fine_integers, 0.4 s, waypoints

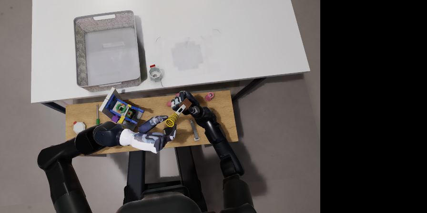R 375 -137 296, -19 -4 98, 86 47 19, 28, tips -55 89 160, -59 137 172, -48 91 112, -66 101 104, -85 106 97. L 313 -69 366, 50 -75 43, -79 -60 -13, 27, tips -5 94 163, -6 148 169, 13 109 112, 26 107 111, 47 108 113. Camera 208 -24 1061, 22 -3 -97, -16 -99 -1
37475,-13726,29595,1373,-1559,-10783,2759,-5462,8904,15993,-5899,13688,17196,-4803,9069,11199,-6582,10062,10393,-8452,10573,9658,31290,-6928,36602,11657,-7427,20086,2653,-462,9435,16258,-575,14763,16947,1266,10915,11243,2639,10653,11105,4680,10843,11334

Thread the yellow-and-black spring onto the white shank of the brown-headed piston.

37320,-13584,29662,1381,-1597,-10774,0,-5466,8849,16014,-5898,13676,17194,-4798,9071,11190,-6582,10062,10393,-8452,10573,9658,32364,-8030,35527,11665,-7442,20097,0,-463,9429,16259,-575,14750,16945,1265,10916,11238,2639,10653,11105,4680,10843,11334
